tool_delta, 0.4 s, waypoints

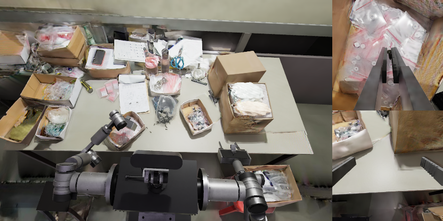R 401 1157 404, 5 62 79, 100 0 -6, 92. L -235 1235 548, 10 98 19, 90 -1 -43, 6. Camera 1298, 1 88 48, 100 -2 0

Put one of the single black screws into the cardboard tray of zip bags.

L457475525504500484494
